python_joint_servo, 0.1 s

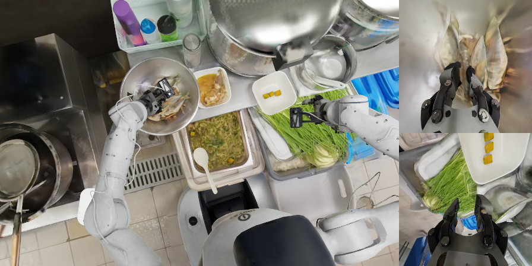R joints -96 22 84 -118 -30 -34 35, 358 -367 107, 23 14 -96, 96 -21 20, 36. L joints 20 -59 -17 -60 47 -43 -30, 578 142 30, 30 -48 -83, -95 -26 -19, 11. Camera 344 61 1222, 5 -2 -100, -31 -95 0
right.servo_j([-1.682, 0.384, 1.474, -2.052, -0.524, -0.590, 0.606])
right.gripper.move(0.036)
left.servo_j([0.341, -1.034, -0.296, -1.045, 0.826, -0.743, -0.531])
left.gripper.move(0.011)

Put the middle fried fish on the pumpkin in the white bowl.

right.servo_j([-1.360, 0.427, 1.116, -2.056, -0.524, -0.618, 0.491])
left.servo_j([0.347, -1.035, -0.287, -1.042, 0.828, -0.749, -0.535])
left.gripper.move(0.007)
